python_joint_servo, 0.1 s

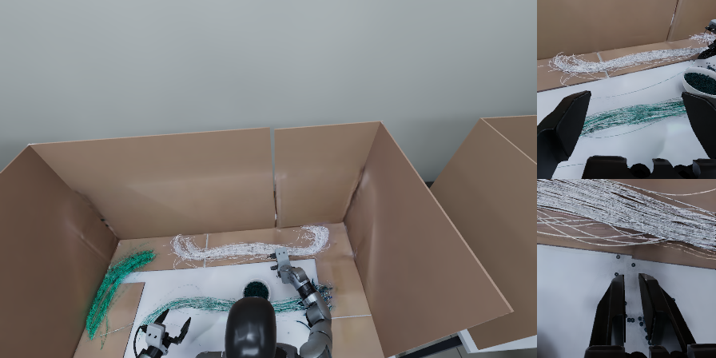R joints -60 -22 25 22 63 57 -30, 389 -81 34, 60 11 -79, 18 -98 -1, 12. L joints 11 19 78 -40 -23 49 -82, 156 288 179, 91 -33 -26, -33 -94 4, 82. Camera -67 -36 1089, 68 0 -73, -2 -100 -2
right.servo_j([-1.046, -0.387, 0.441, 0.386, 1.106, 0.989, -0.523])
right.gripper.move(0.012)
left.servo_j([0.197, 0.325, 1.357, -0.694, -0.402, 0.859, -1.428])
left.gripper.move(0.082)

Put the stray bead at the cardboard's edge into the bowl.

right.servo_j([-1.053, -0.383, 0.448, 0.406, 1.091, 0.972, -0.517])
